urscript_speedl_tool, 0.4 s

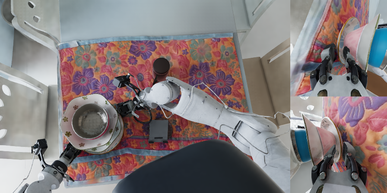R -116 997 182, -79 59 -18, 49 77 40, 22. L -263 998 56, 33 61 72, 51 -76 41, 24. Camera 1035, 0 97 24, 100 0 0

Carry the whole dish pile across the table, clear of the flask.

speedl(in_tool([0.000, -0.006, -0.059, 0.00, 0.00, 0.00]), a=5) # right
rq_move(206) # right
speedl(in_tool([0.000, 0.007, -0.060, 0.00, 0.00, 0.00]), a=5) # left
rq_move(205) # left
